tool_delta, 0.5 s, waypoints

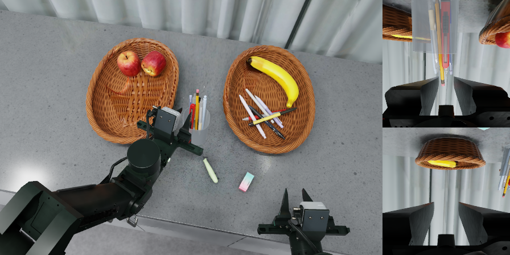R 226 624 137, 4 22 97, -100 5 3, 35. L -13 635 335, 46 14 88, -89 6 46, 24. Camera 775, 1 90 43, 100 -1 0

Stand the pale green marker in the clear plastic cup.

R543649572459546483499 L494598362475504499501
